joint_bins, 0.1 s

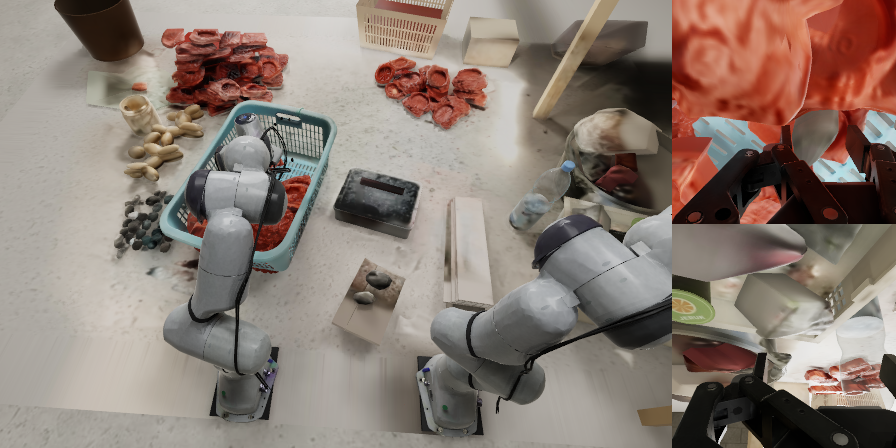R joints -36 3 -28 -123 58 129 -106, 375 -787 279, 69 3 -72, -5 100 -1, 88. L joints -15 40 22 -98 -24 134 78, 676 339 56, 2 -5 -100, 87 49 -1, 48. Camera -199 13 1167, 53 4 -85, 6 -100 -1

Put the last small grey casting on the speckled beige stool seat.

128 128 128 128 128 128 128 255 128 127 128 127 128 129 128 141
